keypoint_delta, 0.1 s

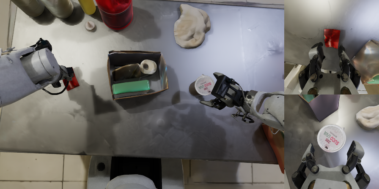R 261 768 93, -69 64 35, 47 2 88, 110. L -280 796 139, -4 100 8, 91 0 40, 45. Camera 861, 2 100 9, 100 -2 0

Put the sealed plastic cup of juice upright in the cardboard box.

R490467506525527490517524484 L500500500504500502496500499
